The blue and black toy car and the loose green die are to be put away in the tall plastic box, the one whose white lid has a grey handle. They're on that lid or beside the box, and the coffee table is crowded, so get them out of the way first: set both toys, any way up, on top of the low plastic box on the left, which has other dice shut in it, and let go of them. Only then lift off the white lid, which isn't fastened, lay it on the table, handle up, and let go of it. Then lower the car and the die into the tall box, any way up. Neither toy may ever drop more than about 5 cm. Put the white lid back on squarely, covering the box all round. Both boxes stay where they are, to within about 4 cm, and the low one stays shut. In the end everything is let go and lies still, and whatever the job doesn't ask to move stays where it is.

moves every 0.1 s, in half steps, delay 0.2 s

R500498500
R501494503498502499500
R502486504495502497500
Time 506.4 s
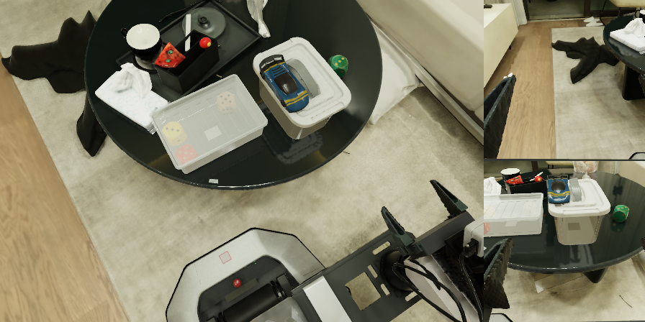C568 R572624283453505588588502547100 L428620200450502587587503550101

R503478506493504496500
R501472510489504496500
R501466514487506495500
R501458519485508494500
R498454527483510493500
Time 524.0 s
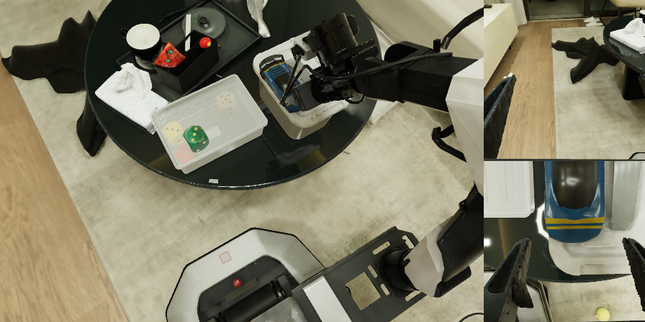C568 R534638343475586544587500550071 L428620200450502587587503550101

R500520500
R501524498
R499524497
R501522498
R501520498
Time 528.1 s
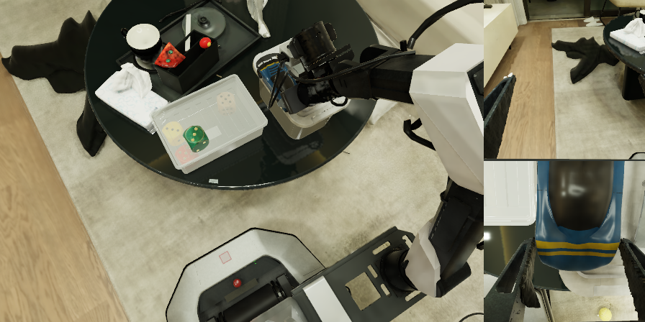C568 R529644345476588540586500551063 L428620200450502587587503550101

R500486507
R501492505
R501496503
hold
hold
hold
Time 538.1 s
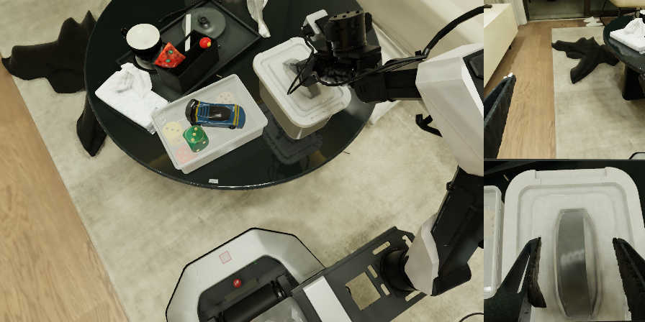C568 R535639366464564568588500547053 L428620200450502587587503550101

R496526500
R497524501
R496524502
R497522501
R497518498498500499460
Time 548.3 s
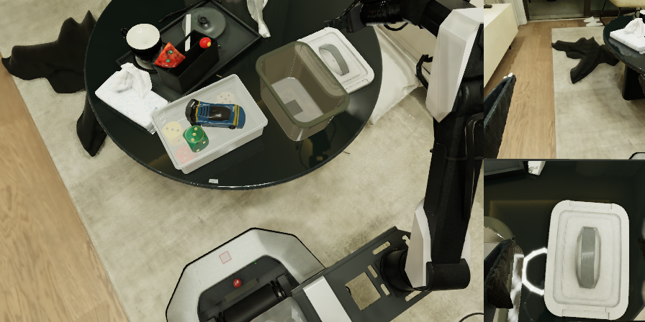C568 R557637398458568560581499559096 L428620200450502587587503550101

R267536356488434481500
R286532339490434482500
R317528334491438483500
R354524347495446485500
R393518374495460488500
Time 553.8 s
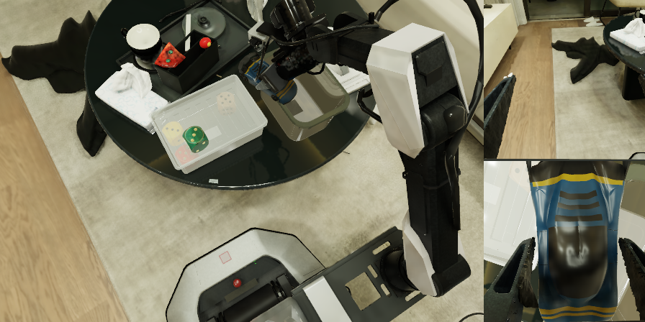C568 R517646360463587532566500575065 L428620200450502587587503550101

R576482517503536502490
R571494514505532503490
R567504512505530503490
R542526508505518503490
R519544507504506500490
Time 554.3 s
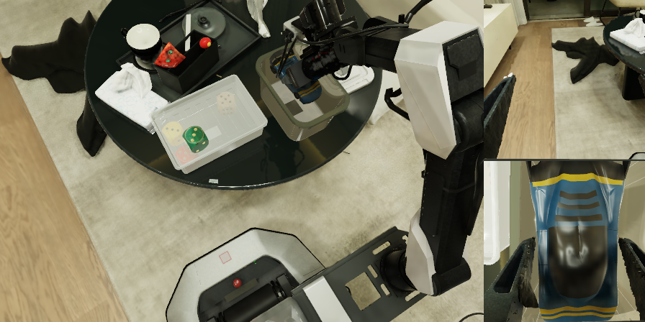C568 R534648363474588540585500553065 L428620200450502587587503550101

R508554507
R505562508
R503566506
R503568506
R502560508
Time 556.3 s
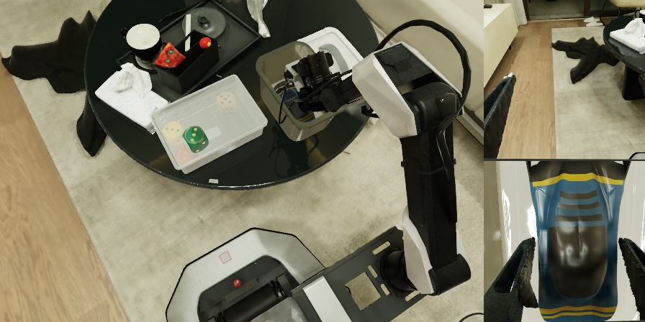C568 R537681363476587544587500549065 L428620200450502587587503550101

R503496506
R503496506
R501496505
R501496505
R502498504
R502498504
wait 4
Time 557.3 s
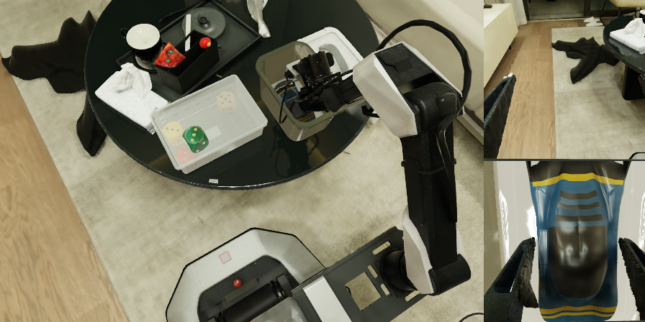C568 R537681364476587544587500548065 L428620200450502587587503550101

R500500500500500500514
R500500500500500500513
R500500500500500500511
hold
hold
hold
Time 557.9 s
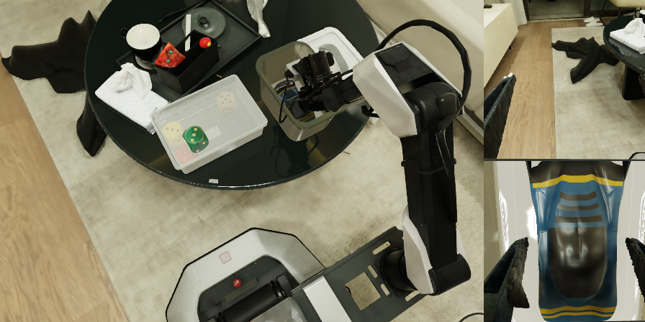C568 R537681364476586544588500548076 L428620200450502587587503550101

hold
R501468498
R500434500
R498392503
R497366510506500501500
R498360508
R496360507
R501366498503500502512
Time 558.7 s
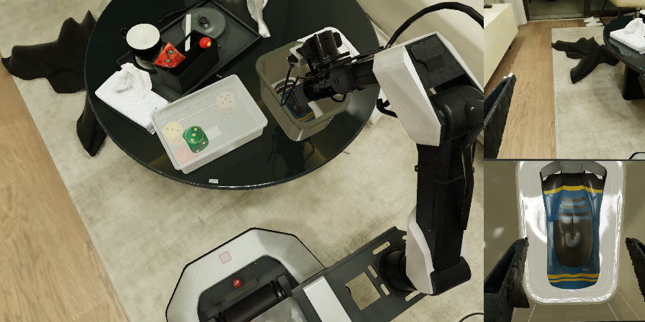C568 R538664363476587542587500549076 L428620200450502587587503550101

R504368493503500502512
R503414495503500502507
R500460500
R501496498
R502506497
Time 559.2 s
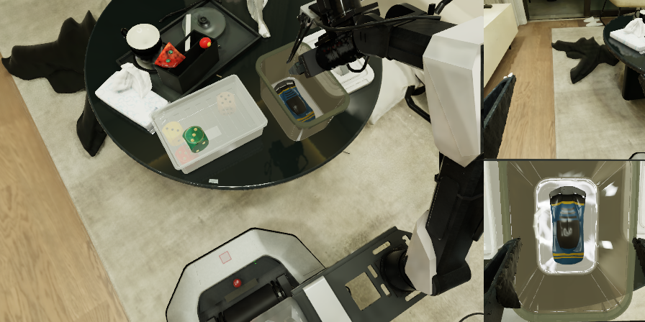C568 R538637363475586545587500549087 L428620200450502587587503550101

R502504497
R499504497
R499504497
hold
hold
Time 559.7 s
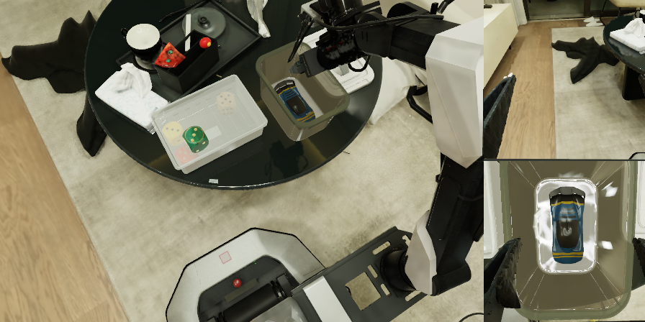C568 R538637363476586545588500548087 L428620200450502587587503550101

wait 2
R483502497
R443508487500498500500
R384514469501494498500
R329520444501490498500
R296526413503488499500
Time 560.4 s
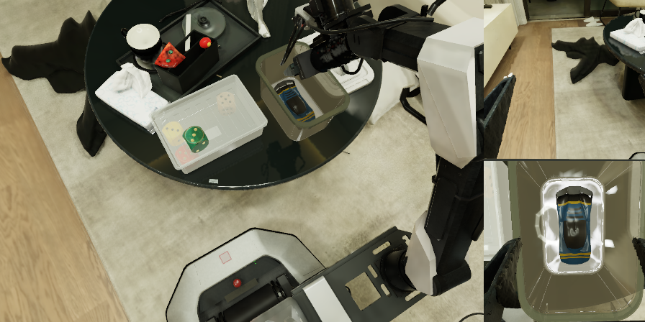C568 R532638361476586545588500547087 L428620200450502587587503550101

R289530385503486499500
R299530364503484502500
R327524361505486503500
R368520378505488503500
R417512416503492502500
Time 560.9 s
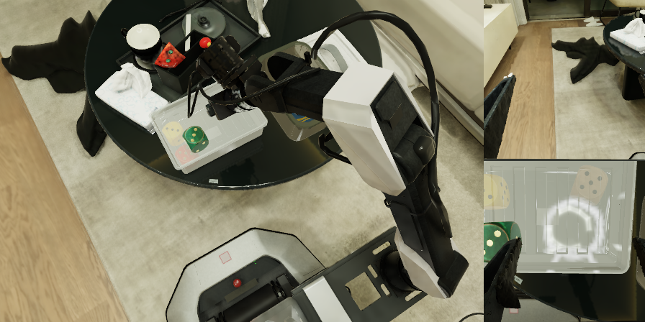C568 R488643338472585545585500552087 L428620200450502587587503550101

R466506464
R492500493
hold
hold
hold
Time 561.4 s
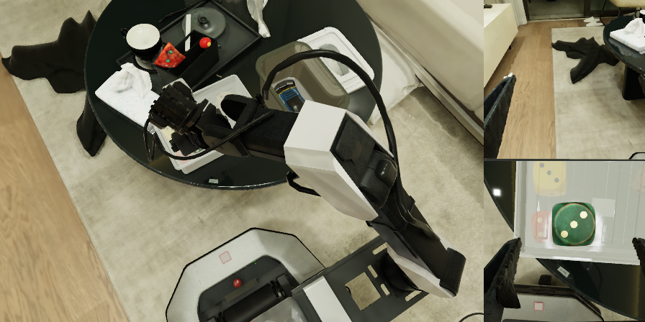C568 R473646324469584545582501557087 L428620200450502587587503550101

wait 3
R496524507500500500492
R493548512500498500492
R494564515498498499492
R500564512
R498550508
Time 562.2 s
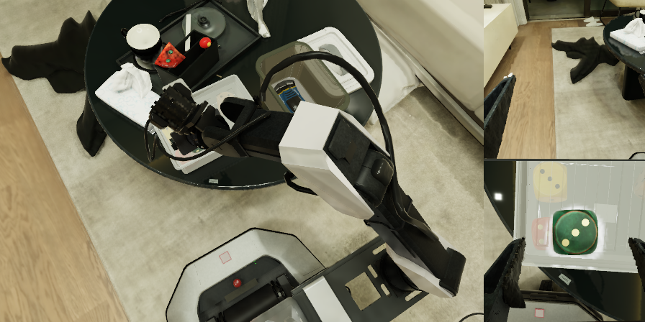C568 R472649326468583546583501556080 L428620200450502587587503550101

R497532505
R498526503
R497524505
R498524503
R498522503
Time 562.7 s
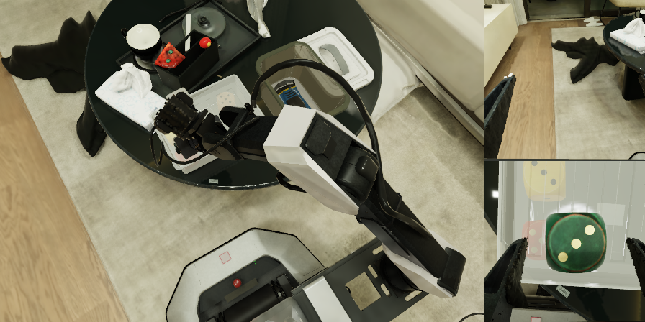C568 R471658327468583545583501556077 L428620200450502587587503550101

R498520503
R498520503
R498520503
R499516502
R500510500501498498460
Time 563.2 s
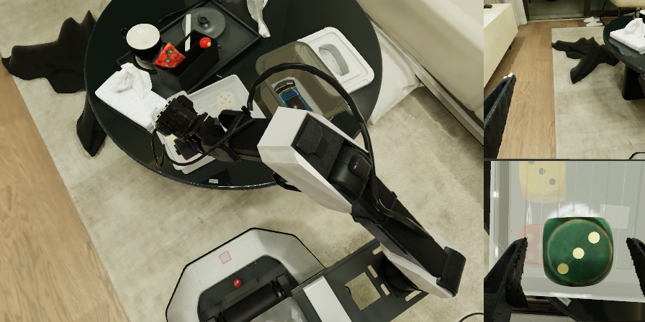C568 R471662328468583545583501556077 L428620200450502587587503550101

R502504501500498500460
R500502500500500500460
R500500500500500500460
R500500500500498500460
R500502500500500500460
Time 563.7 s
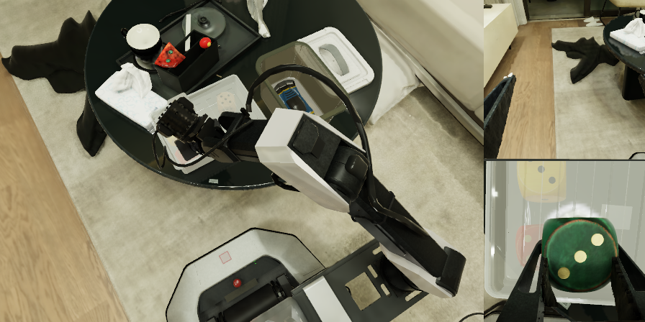C568 R471664328468583545583501556041 L428620200450502587587503550101

R500500500500500500460
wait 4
R504472505
R507442511
R518438532
R524436554502502504490
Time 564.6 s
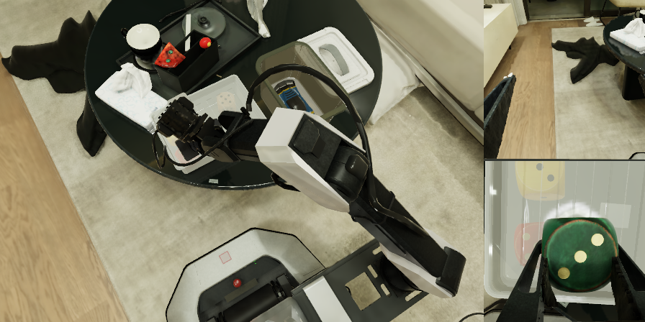C568 R472663328470585544582500557041 L428620200450502587587503550101

R537450563502504504490
R541460561501504503490
R543464558
R543464558502504504490
R546464560502504504490
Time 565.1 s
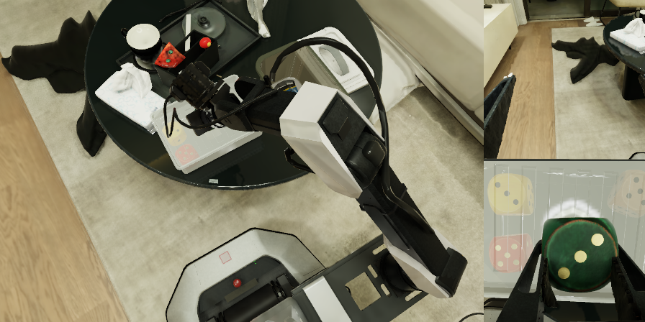C568 R479654340470585544583500556041 L428620200450502587587503550101

R548464556
R549464554503504502490
R550466553503506502490
R551466551
R553466552
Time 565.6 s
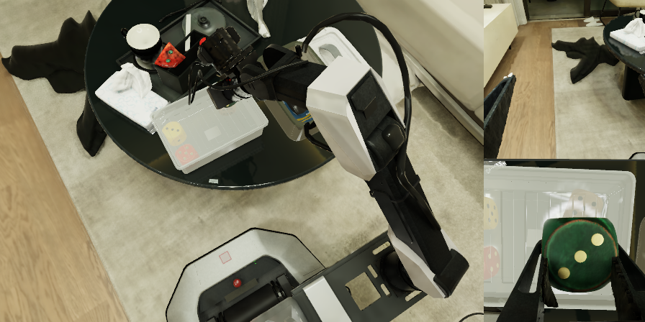C568 R491648353471584545584500554041 L428620200450502587587503550101

R556468551502504504490
R557468550504504505490
R560470544
R562470544
R563474542503504502490
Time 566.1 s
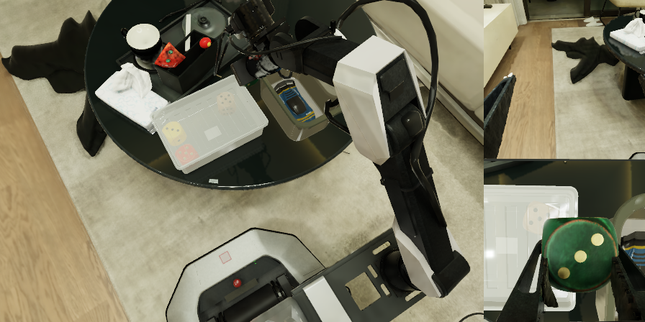C568 R504643364471584546585501552041 L428620200450502587587503550101

R563476542503506502490
R566480539
R566484539
R566500534503504499490
R562512532
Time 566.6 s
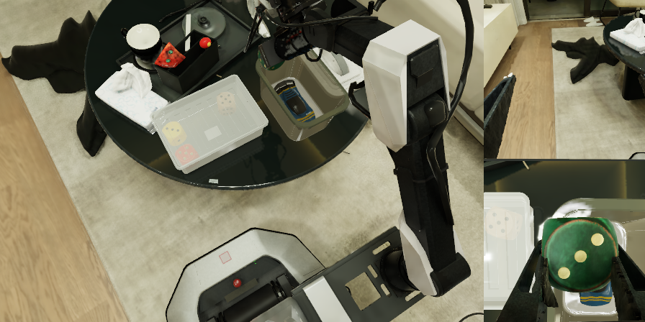C568 R519640374471583547586501551041 L428620200450502587587503550101

R541540517498502499490
R521558508
R504570500
R499578497
R498574496
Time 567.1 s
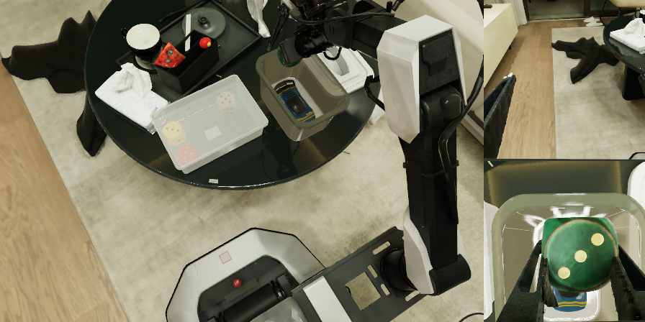C568 R529647379473583549587500548041 L428620200450502587587503550101

R498564496
R498550496
R497528498
R496522500
R497520501
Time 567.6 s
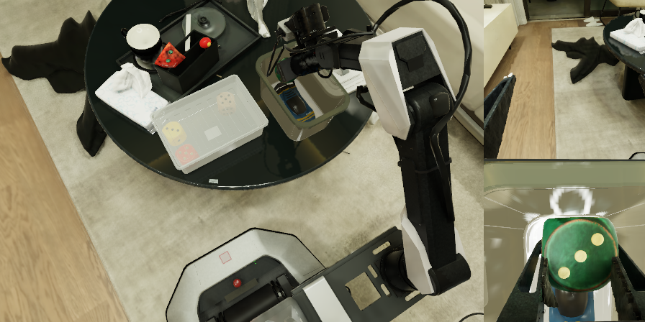C568 R529662378473584548587500548041 L428620200450502587587503550101

R497520501
R498518499
R496518500
R496516500
R496516500
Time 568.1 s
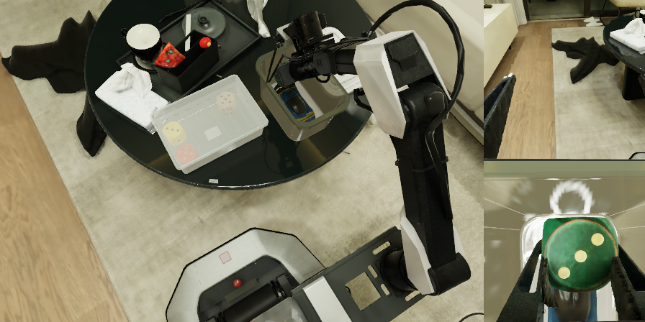C568 R529666379473583548587500549041 L428620200450502587587503550101

R498516499
R497510501
R497502501
R496498500
R496498500
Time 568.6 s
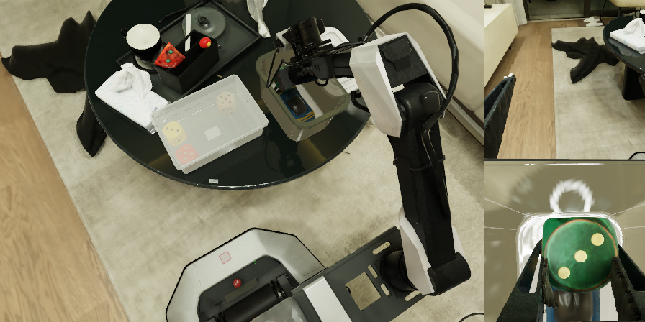C568 R529670379473584548587500549041 L428620200450502587587503550101

R496496502
R497498501
R497498501
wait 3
R498500499500500500523
R498500499500500500523
R498500499500500500520
hold
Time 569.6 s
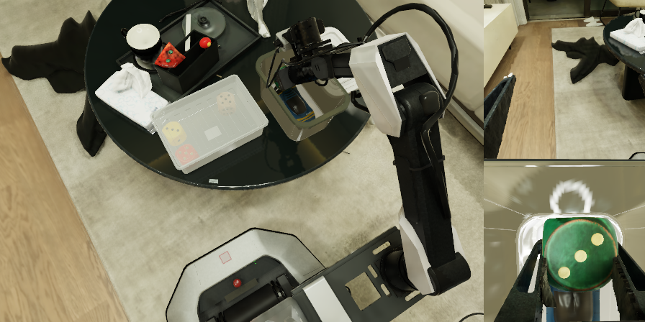C568 R529670379473583548587500549050 L428620200450502587587503550101

hold
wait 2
R501476498
R501452498
R501420503
R498394508
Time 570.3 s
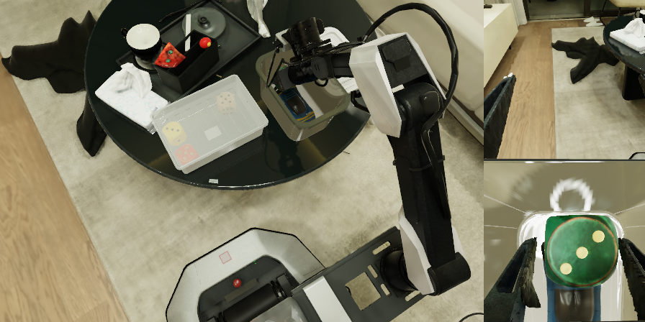C568 R529669378474584547587500549062 L428620200450502587587503550101

R500388504503500502539
R501388503503500502539
R502430501503500502526
R501468503503500502507
R502494501
